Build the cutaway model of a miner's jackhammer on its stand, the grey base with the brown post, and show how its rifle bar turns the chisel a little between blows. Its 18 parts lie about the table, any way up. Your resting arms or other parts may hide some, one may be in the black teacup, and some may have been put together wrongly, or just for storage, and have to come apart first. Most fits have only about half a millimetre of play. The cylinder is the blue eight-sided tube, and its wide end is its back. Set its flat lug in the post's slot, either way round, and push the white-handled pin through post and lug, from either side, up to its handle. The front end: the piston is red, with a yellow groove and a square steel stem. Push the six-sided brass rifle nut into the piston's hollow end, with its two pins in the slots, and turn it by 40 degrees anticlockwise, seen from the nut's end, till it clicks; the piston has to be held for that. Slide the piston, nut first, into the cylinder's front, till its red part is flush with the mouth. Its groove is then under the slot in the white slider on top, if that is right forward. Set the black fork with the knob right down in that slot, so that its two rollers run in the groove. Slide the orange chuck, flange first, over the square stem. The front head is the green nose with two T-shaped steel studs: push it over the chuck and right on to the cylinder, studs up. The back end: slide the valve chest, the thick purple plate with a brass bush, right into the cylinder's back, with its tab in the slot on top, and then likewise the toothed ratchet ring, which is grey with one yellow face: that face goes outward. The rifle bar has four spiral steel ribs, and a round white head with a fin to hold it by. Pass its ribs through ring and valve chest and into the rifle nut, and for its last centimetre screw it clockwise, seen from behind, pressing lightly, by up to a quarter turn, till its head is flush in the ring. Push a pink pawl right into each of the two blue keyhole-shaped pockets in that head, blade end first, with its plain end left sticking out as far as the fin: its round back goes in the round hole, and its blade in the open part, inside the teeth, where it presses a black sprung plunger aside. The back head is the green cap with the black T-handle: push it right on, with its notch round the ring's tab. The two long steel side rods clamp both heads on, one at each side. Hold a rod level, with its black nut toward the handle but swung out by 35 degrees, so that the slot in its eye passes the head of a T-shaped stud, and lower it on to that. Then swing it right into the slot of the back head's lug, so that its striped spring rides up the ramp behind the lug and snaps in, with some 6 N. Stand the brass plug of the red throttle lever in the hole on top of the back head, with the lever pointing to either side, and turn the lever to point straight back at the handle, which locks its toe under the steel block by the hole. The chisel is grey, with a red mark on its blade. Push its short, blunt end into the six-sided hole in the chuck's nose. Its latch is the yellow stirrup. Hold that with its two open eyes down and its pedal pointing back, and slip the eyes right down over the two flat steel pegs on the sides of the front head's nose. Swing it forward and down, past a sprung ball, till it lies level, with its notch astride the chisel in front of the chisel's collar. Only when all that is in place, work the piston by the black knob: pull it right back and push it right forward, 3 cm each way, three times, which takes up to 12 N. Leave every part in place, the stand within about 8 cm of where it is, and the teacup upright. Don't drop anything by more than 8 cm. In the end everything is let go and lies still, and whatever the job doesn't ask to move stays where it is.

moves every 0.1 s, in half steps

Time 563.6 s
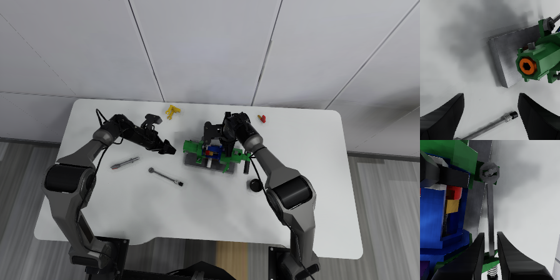C567 R509721339487597520499480598015 L455724329558581495572446456070

hold
hold
hold
hold
R507458495499500504500
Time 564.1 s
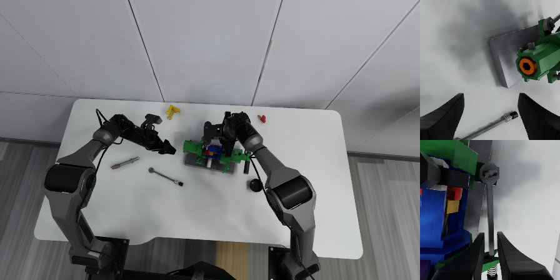C567 R509720339487597520499480598015 L455724329558581495572446456070

R516418493499500506500
R538424513500502520493
R556448533501504533493
R551478536501504531500
